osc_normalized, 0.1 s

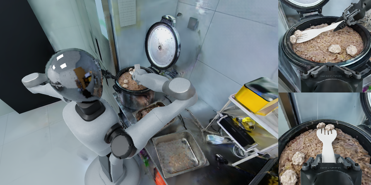R 502 209 306, 46 59 -66, 80 -61 2, 34. L 386 342 289, 62 -50 -61, -63 -78 -1, 0. Camera -105 -402 1019, 50 47 -73, 68 -73 0

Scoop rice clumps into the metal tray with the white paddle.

[0.006, 0.002, -0.018, 0.004, -0.037, 0.011, 1.00, 0.003, 0.002, 0.000, 0.000, 0.000, 0.000, 1.00]
